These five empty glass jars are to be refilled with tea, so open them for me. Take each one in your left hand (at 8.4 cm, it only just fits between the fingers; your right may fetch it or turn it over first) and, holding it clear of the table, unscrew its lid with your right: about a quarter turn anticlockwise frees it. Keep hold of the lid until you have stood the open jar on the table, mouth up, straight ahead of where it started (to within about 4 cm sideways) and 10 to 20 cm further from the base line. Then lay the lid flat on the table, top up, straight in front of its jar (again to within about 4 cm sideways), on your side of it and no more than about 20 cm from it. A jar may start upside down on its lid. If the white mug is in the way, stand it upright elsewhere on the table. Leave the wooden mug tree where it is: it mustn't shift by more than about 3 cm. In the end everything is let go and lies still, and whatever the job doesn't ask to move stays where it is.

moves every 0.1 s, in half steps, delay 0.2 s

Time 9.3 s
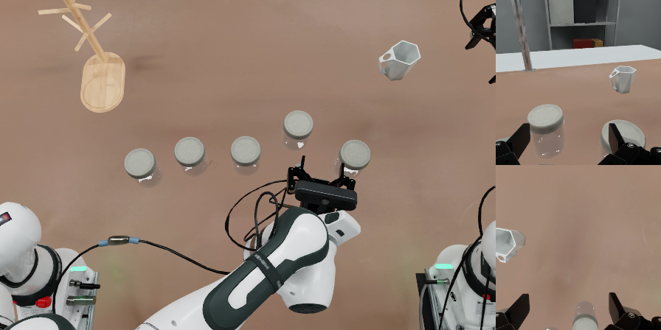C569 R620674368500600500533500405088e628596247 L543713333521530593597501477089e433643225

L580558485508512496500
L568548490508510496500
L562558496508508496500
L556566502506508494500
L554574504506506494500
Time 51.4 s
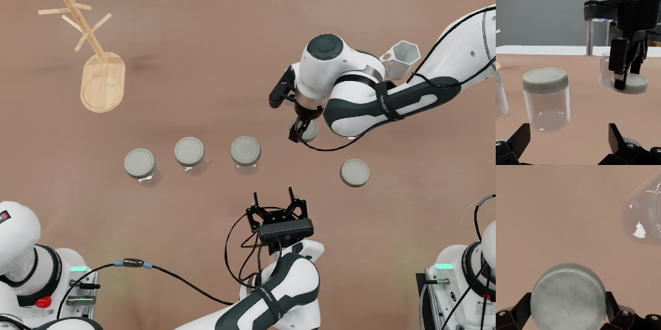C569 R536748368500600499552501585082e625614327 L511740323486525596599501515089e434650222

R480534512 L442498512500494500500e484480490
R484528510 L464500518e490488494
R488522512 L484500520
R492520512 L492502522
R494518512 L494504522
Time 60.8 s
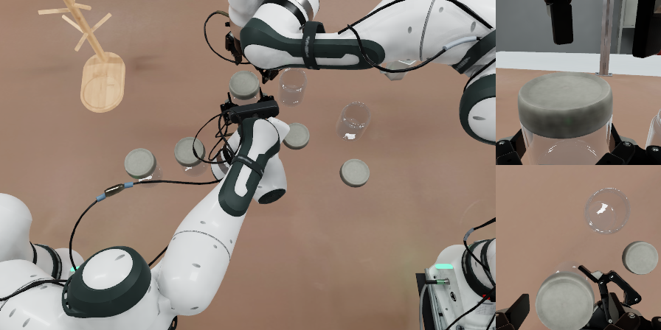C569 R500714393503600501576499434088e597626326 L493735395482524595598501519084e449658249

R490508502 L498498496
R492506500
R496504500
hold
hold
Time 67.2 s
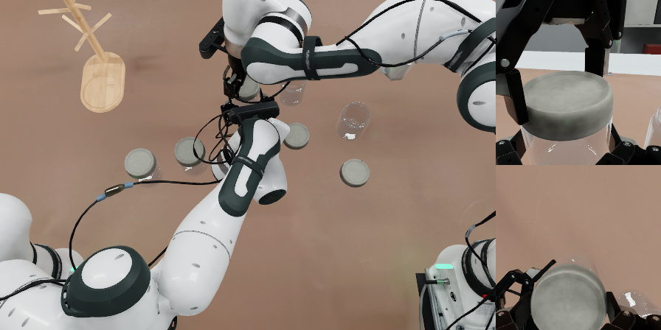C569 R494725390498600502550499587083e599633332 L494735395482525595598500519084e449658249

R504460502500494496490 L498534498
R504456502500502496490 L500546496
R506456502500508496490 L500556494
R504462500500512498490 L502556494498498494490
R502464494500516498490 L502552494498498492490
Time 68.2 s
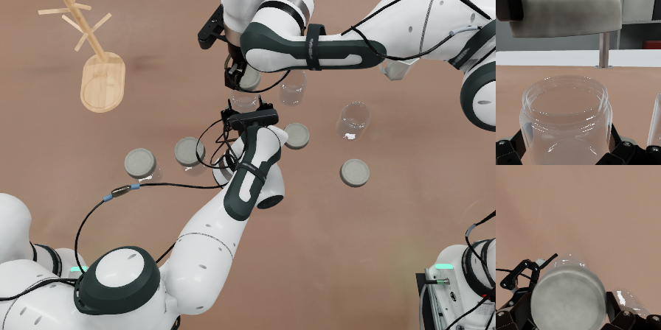C569 R495717392499600503550498587083e599632331 L493744395482524596598504517084e450664250

R498476484496514498490 L500534494498496490490
R498480484498510498490 L498530494498494490490
R498482484498508498490 L498526494498494490490
R498484484 L500522494498494490490
R498484484 L500520494498496490490
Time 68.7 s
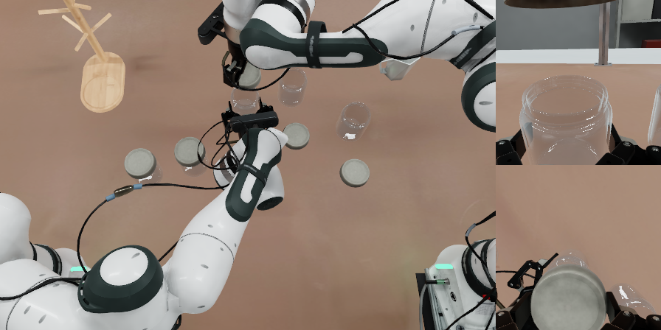C569 R495715392499600503555499583083e599631331 L493746395483524596598504517084e451665250

R500484484 L498518494498496492490
R500486488 L498520494498496492490
R502490494 L498518494498496494490
R502496500 L500512496
L500506498
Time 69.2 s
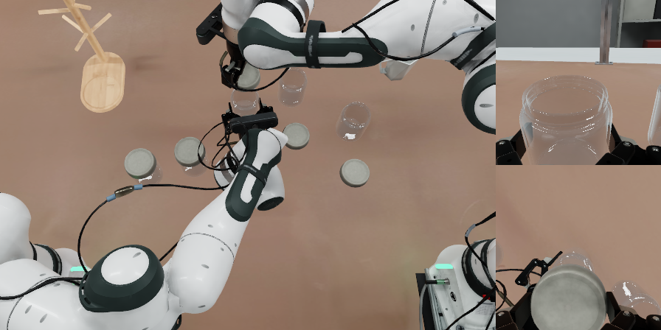C569 R494713390499600501557499582083e598630330 L493748394482525595598502518084e451666251

R502506502
R500506502
R498504500
R498504498
R496504498
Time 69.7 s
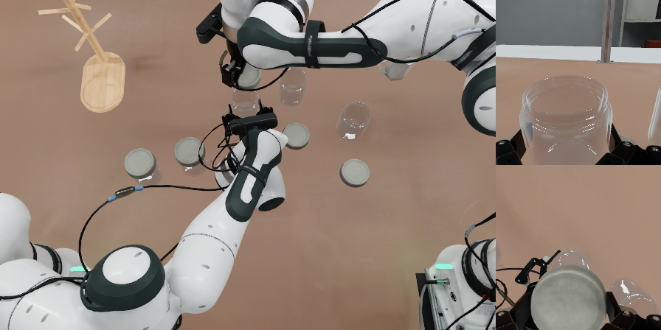C569 R495713390500600502557498582083e598630329 L493749394481525595598500519084e451666251

R498504498
R498504498
R498504498
R498504498 L496502498500500500514
R498504498 L492502496
R498502500 L488498484
L484494470
R496504490500506502490 L490488452
R496510482500512502490 L494480434
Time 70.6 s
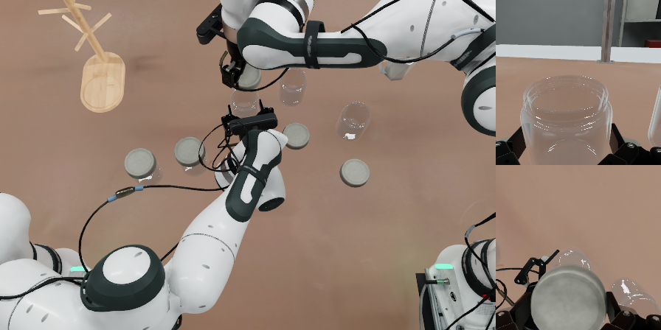C569 R495713390500600502557498582083e598630329 L493749394482525595598500519089e451666250

R498520464500526502490 L501476422
R500528450500536502490 L501474414
R506532438500546502490 L499476408
R513530430502550500490 L497478406494496498500
R520526434504548498490 L493482400492496500500
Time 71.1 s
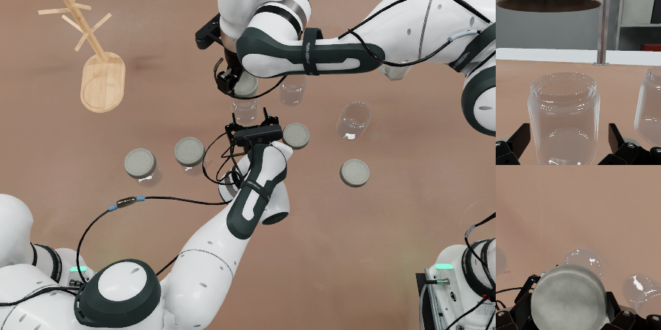C569 R492717385499600500567501574083e598629329 L497747385483522596598500518089e449665244

R526522442504546498490 L493484394492496500500
R530518454504542498490 L491488396492498502500
R530516460504540498490 L491488394492498502500e462454442
R528516464506538498490 L491488394492498502500
R524516462506538498490 L491488392492498504500
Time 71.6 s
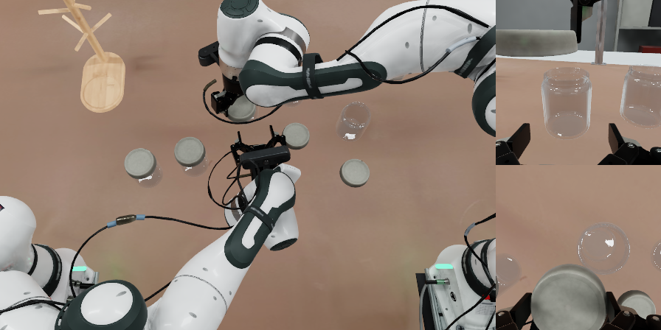C569 R491724372498600498586503552083e599625326 L501744369483522596598498518089e445661236

R522510474506528498490 L487488420492498506500
R520510472506528498490 L485490418492498506500
R518510470506530498490 L481490416492498506500
R518514466506534498490 L481488406490496506500
R518508474506526498490 L481490424492498506500
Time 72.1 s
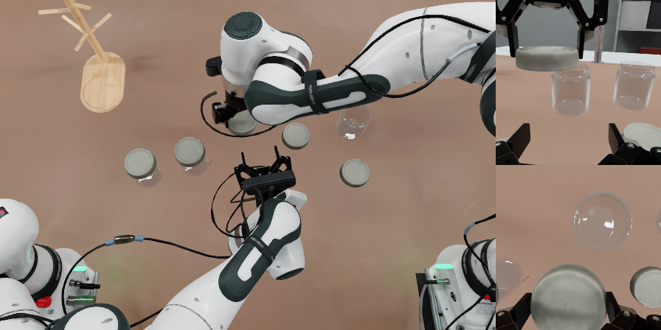C569 R492728365498600498594503534083e600622324 L503743353482522596598497519089e440658227

R518516472506528498490 L461488424492494506500e462460464
R518522472506532498490 L441488428492490506500
R518530466506534498490 L423488425492486508500
R516552472506528498490 L404490435492484508500
R516568482506520498490 L392490447492482506500
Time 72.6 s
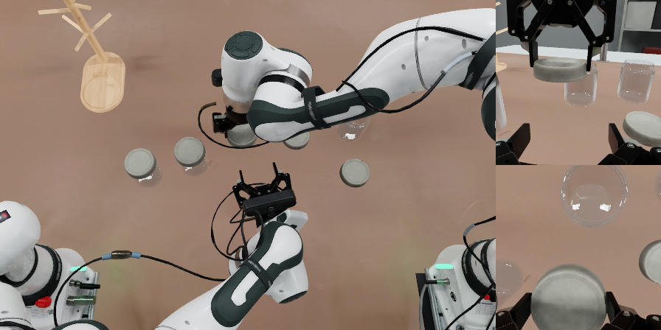C569 R493734358498600498599503516083e599621322 L501742340479522595597496523089e436655222

R516580492506516498490 L382492459490480506500
R512562502506510500490 L406494473490486504500
R506560508506506500490 L404496477492486502500e466454486
R504556514506502500490 L402496477492484502500e466456486
R504554516508500500490 L398494475494484502500
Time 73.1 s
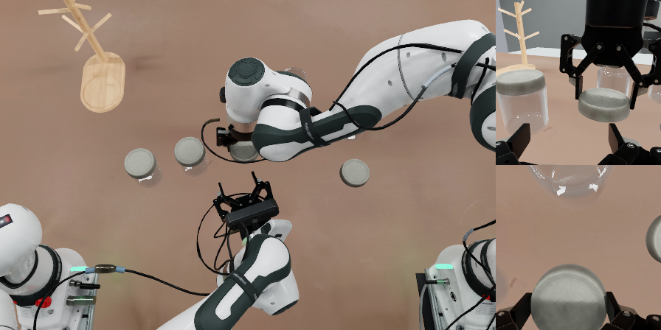C569 R494746352498600498600502504083e596622321 L486741333468522592594499533089e430651217

R502546516508500500490 L412492477494488502500
R500540516508500500490 L424496487494490500500
R500532516508500500490 L434498496494492500500
R500526516508500498490 L440500504494494500500
R498520518508500498490 L448502506494496500500
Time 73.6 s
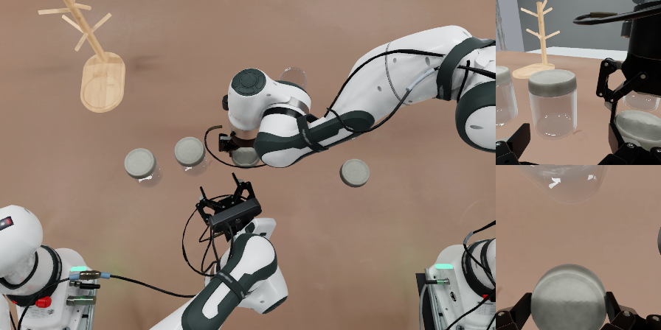C569 R495755352498600497600502503083e594626323 L474742331460522589591499541089e428649215

R498516518508500500490 L454504504494496500500
R496512520508500500490 L464504500494498498500
R496516520508500500490 L470506502492500498500
R496518520508500500490 L474508504492502498500
R496522520510500500490 L476510508492502498500
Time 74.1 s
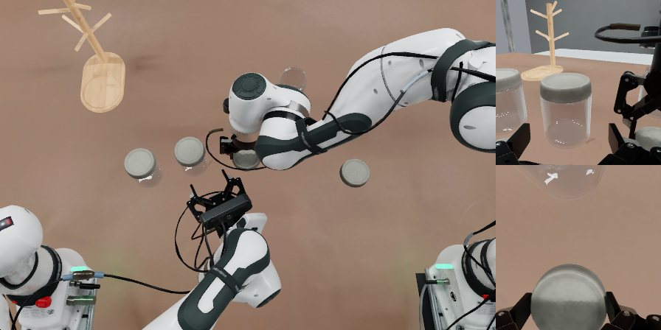C569 R495758352498600497600502503083e593628324 L468742333457521588590499544089e428649215

R494522520508500500490 L476510510492502498500
R494518518508500500490 L480508506492502498500
R494510518508498500490 L482506504492502498500
R494506520508498500490 L486504502494502498500
R496502520508498500490 L488504500494502498500
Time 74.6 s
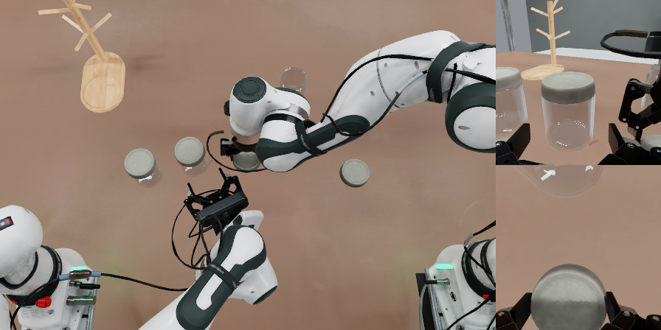C569 R495761352498600497600502503083e592629324 L466743335457521588590499545089e428649216

R496502520508500500490 L488504500494502500500
R496502520508500500490 L488504500492502500500
R496502518508500500490 L488502498494502500500
R496502510 L490500496
R498502504 L494496496
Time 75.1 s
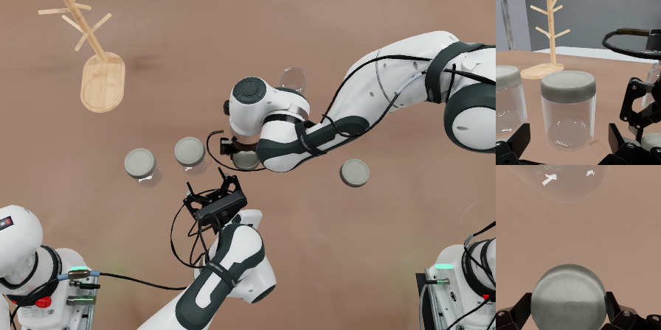C569 R495761353498600499600502503083e592629324 L465743335457522587590499544089e428648216

L498494496
L502494496
L504494500
L506494502
L504494504
